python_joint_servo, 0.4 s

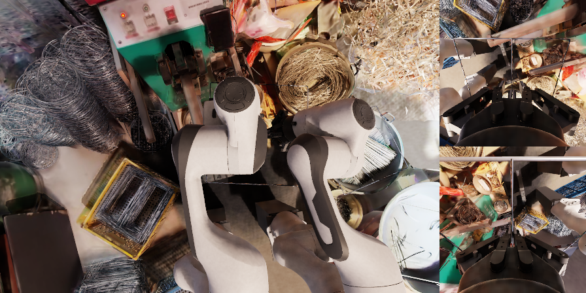R joints -1 -34 0 -136 27 104 49, 390 -79 915, 8 44 -90, -98 19 1, 5. L joints 14 -24 -24 -110 -17 88 -133, 407 7 989, -3 -14 -99, 98 -19 0, 36. Camera 285 96 1752, 10 -1 -99, -15 -99 0
right.servo_j([-0.013, -0.596, -0.007, -2.372, 0.464, 1.823, 0.849])
right.gripper.move(0.005)
left.servo_j([0.245, -0.411, -0.425, -1.922, -0.303, 1.536, -2.322])
left.gripper.move(0.036)

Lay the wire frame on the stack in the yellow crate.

right.servo_j([-0.014, -0.586, -0.007, -2.365, 0.463, 1.826, 0.850])
right.gripper.move(0.000)
left.servo_j([0.246, -0.408, -0.426, -1.919, -0.301, 1.536, -2.323])
